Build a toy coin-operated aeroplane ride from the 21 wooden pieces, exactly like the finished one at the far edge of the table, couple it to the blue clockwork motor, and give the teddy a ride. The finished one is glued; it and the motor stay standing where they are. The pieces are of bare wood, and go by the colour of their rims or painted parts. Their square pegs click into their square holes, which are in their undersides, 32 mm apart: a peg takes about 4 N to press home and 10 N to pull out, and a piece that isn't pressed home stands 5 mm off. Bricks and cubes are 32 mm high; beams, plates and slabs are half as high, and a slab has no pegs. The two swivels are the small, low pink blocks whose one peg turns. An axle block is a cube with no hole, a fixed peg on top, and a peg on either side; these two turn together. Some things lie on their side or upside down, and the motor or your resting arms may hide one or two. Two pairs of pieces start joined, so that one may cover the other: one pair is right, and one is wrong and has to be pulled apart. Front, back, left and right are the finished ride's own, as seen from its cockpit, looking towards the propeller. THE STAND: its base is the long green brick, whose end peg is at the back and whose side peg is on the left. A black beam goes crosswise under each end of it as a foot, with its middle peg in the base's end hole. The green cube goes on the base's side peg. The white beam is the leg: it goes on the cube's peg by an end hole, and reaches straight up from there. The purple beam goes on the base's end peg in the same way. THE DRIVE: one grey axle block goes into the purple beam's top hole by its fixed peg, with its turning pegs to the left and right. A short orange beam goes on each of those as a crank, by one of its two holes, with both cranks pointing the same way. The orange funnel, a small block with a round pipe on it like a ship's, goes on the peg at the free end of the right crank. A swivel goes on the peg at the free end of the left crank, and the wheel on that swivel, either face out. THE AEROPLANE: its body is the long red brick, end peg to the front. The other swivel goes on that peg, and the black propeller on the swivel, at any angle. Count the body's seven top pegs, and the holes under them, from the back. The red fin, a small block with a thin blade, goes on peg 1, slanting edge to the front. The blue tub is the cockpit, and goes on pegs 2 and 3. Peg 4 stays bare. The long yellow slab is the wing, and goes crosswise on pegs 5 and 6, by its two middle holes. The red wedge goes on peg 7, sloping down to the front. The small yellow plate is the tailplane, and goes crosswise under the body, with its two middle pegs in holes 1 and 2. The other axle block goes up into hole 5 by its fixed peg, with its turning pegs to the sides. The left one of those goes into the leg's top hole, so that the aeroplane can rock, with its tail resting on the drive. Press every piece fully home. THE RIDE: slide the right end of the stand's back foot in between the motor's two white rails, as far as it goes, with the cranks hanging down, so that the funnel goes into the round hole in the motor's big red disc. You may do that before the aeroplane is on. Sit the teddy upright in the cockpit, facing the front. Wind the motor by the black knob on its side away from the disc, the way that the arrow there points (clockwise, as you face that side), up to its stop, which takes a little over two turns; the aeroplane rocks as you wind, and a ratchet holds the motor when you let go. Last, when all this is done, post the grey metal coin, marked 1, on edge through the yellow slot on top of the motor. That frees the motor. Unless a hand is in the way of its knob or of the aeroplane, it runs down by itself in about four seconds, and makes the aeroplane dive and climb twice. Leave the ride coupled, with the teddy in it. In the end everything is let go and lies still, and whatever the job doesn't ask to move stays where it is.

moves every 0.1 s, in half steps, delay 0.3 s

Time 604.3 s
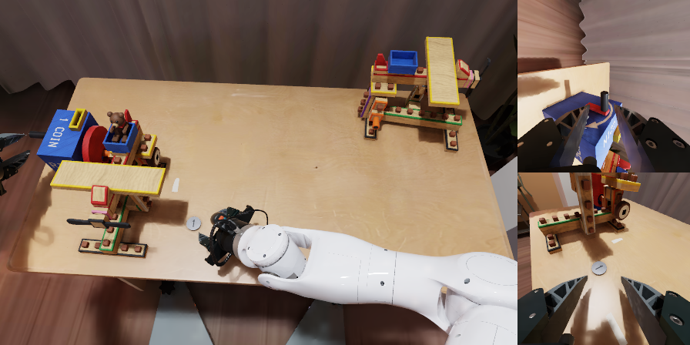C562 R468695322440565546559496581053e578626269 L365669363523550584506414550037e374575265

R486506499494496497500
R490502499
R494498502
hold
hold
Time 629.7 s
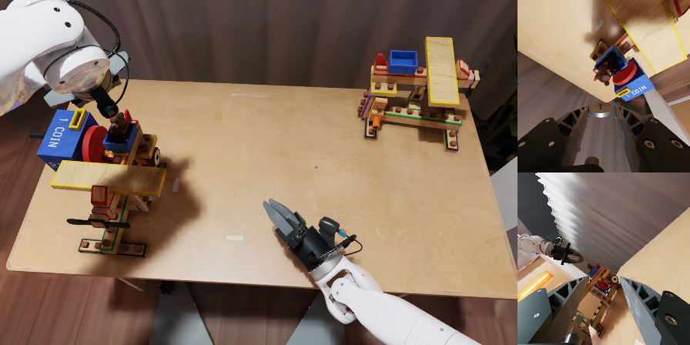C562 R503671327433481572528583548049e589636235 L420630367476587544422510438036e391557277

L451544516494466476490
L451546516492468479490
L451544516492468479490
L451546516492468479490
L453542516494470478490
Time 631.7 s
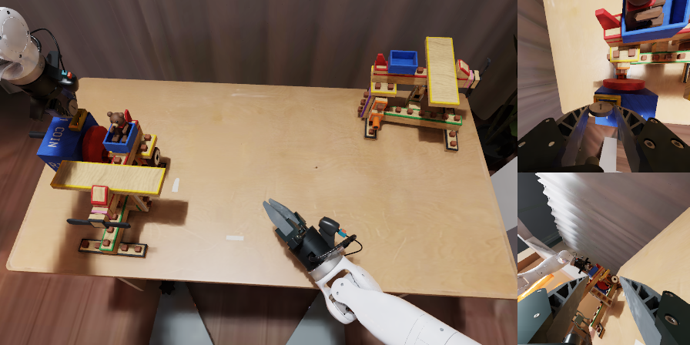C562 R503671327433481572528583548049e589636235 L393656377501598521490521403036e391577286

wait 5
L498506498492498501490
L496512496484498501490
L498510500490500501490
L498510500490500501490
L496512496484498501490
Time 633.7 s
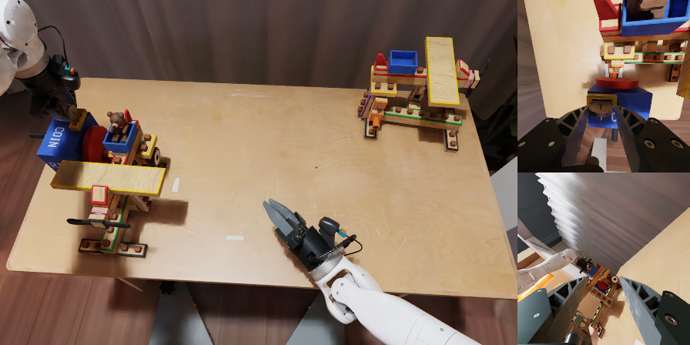C562 R503671327433481572528583548049e589636235 L391659376500600506492506401036e403584295

L500512500
L500516500
L500516500
L500508500
hold
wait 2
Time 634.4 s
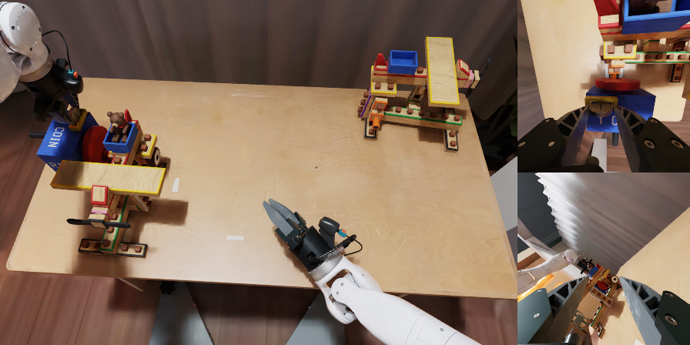C562 R503671327433481572528583548049e589636235 L391662376500600506491506401036e404585295

L500500500502500500514
L500500500502500500514
L498498500500500498512
hold
hold
hold
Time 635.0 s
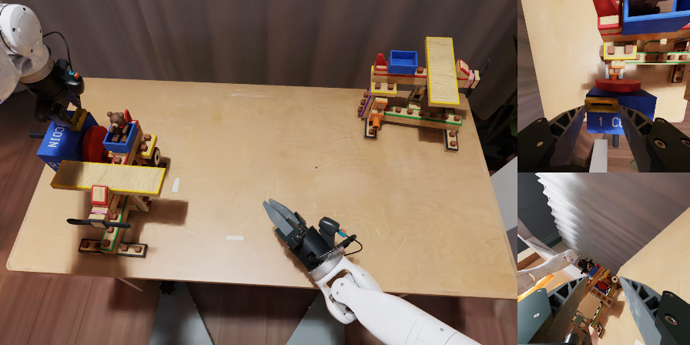C562 R503671327433481572528583548049e589636235 L392662376501600507491507401047e403585295

hold
hold
hold
L498476498
L500452496
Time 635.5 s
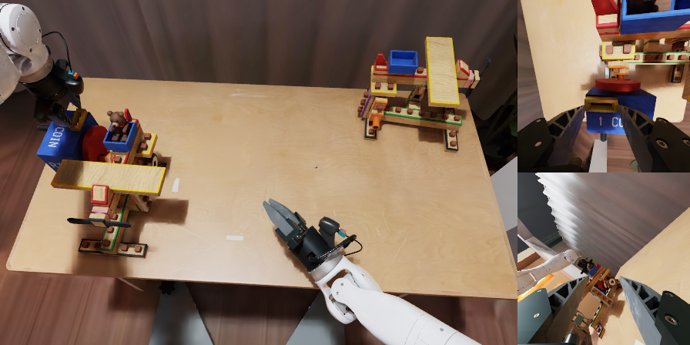C562 R503671327433481572528583548049e589636235 L392662376501600506491506401048e403585295

L492428495
L485422489
L472416480
L464414475
L464424477
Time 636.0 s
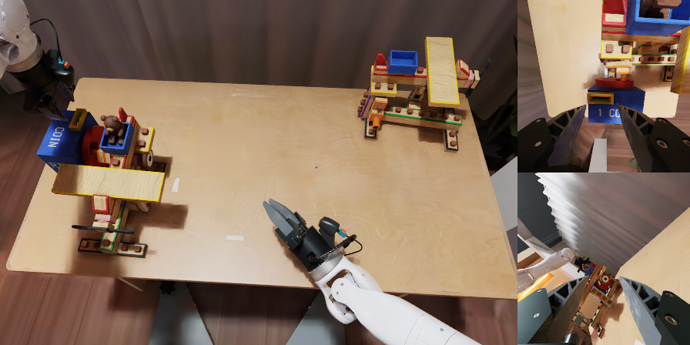C562 R503671327433481572528583548049e589636235 L391653375501600506491506401048e401581293

L472436482
L485466489
L494486497
L500500498
hold
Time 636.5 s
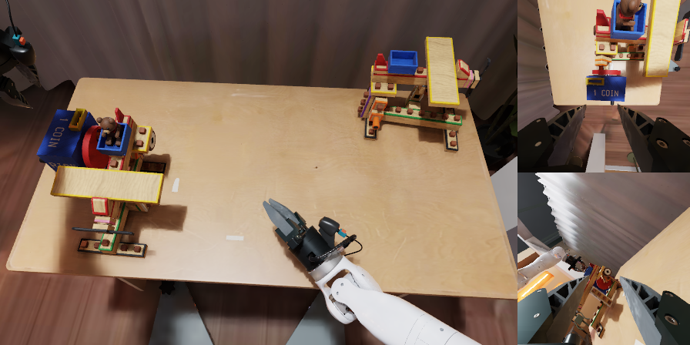C562 R503671327433481572528583548049e589636235 L384635370501600506492507401048e395572288

hold
hold
hold
hold
hold
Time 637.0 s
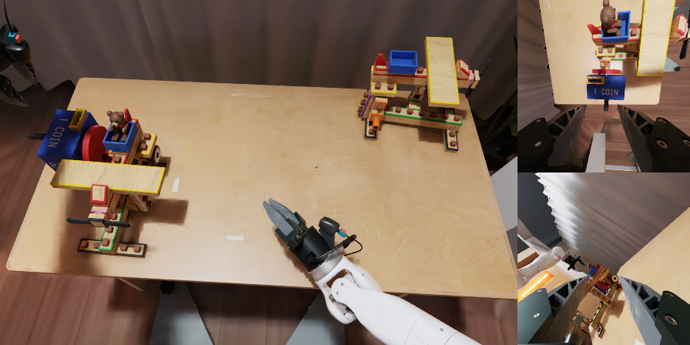C562 R503671327433481572528583548049e589636235 L383635370501600507491507401048e395572288

hold
hold
hold
hold
hold
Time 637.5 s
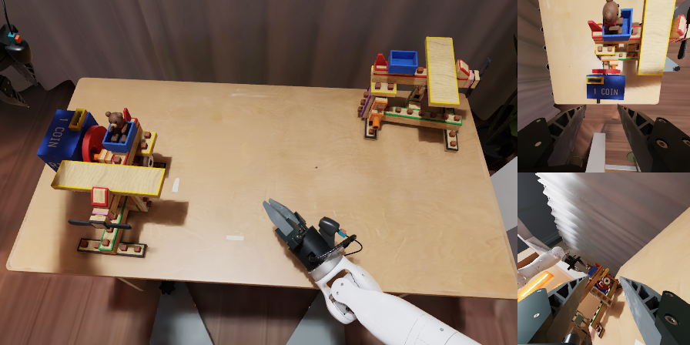C562 R503671327433481572528583548049e589636235 L383635369501600506491507401048e395572288

hold
hold
hold
hold
hold
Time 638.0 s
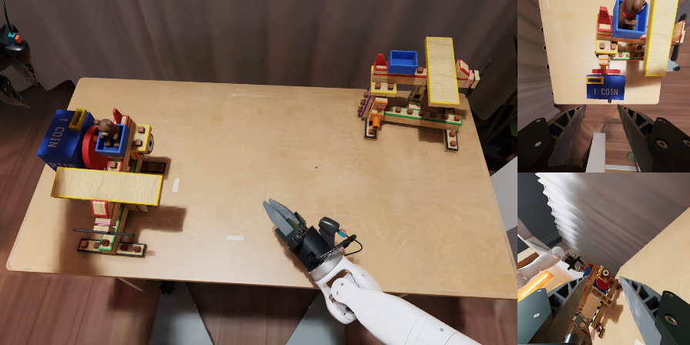C562 R503671327433481572528583548049e589636235 L383635369501600506491507401048e395572288

hold
hold
hold
hold
hold
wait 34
done
